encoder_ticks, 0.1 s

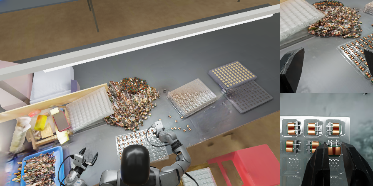R joints -40 -39 25 2 78 61 -35, 330 -137 31, 50 13 -85, 24 -97 0, 18. L joints 17 18 76 -38 -23 48 -80, 159 285 182, 90 -35 -25, -34 -94 9, 80. Camera -87 -10 1133, 57 0 -82, -1 -100 -1
1598,1607,2337,2068,2934,2743,1652,18,2242,2254,2913,1613,1791,2590,1138,80

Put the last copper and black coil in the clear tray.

1600,1605,2331,2072,2935,2741,1653,0,2242,2254,2913,1613,1791,2590,1138,80
